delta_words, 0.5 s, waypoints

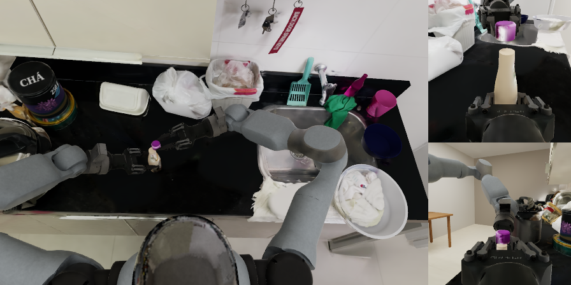R -106 893 428, -92 5 -38, -38 0 92, 28. L -121 1012 421, 82 50 26, 30 1 -95, 44. Camera 1296, 9 89 45, 100 -10 0

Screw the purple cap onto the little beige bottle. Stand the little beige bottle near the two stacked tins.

R left 10 down 2 near 4 tipnear 1 ccw 1 close 28 L tipaway 0 close 44
